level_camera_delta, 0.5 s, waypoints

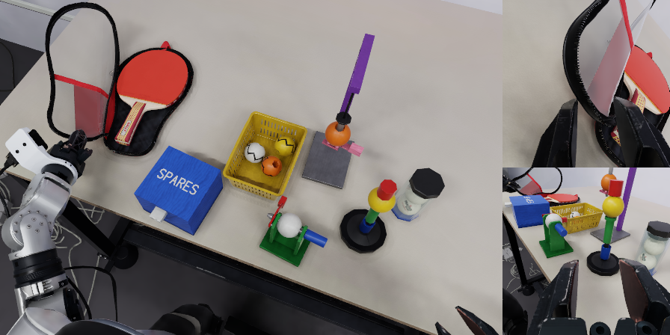R 259 543 69, -52 11 85, 85 -8 53, 32. L -326 624 399, -8 39 92, 77 -56 31, 27. Camera 687, 0 88 48, 100 0 0

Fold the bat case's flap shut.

R500500500 L520487501497521543499
